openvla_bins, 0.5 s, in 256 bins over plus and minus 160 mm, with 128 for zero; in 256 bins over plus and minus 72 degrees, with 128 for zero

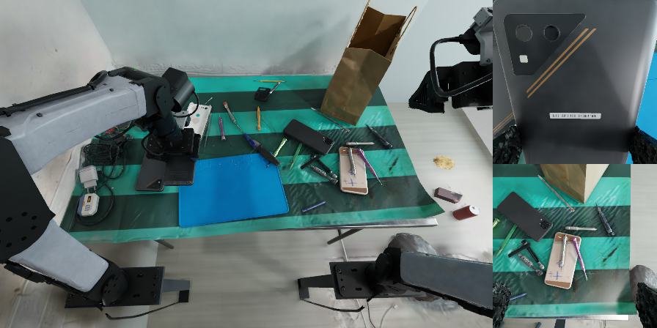R 355 -116 411, -2 0 100, 100 -4 2, 94. L -177 -18 602, 0 45 89, 100 -1 1, 79. Camera 609, 1 -48 -88

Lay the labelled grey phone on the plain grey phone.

128 128 128 128 128 128 255 67 133 153 124 126 128 104
